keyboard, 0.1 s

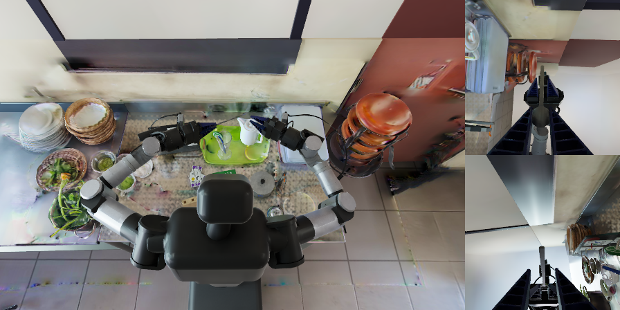R 105 956 688, -81 0 59, -5 100 -7, 30. L -65 943 644, 87 8 49, 5 -100 7, 21. Camera 1309, 1 88 47, 100 -2 0

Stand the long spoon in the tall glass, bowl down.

R> a5 r1 w4 x1 L> x11
